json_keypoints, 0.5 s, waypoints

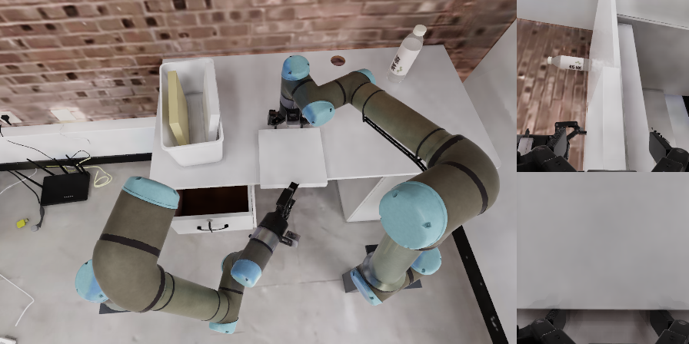R 480 -136 7, 5 0 -100, 4 100 0, 88. L 221 -124 27, 81 -56 -16, -19 2 -98, 88. Camera -146 10 914, 45 -3 -89, -7 -100 -1
{"right": {"points": [473.7, -136.0, 127.3, 477.5, -190.2, 7.5, 482.1, -82.7, 7.3]}, "left": {"points": [123.1, -56.6, 46.2, 210.6, -122.9, -26.2, 230.5, -124.8, 79.5]}}

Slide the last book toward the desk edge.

{"right": {"points": [459.5, -137.0, 127.3, 463.2, -191.1, 7.5, 468.1, -83.6, 7.4]}, "left": {"points": [136.8, -61.7, 44.3, 224.3, -127.8, -28.2, 244.2, -129.9, 77.5]}}
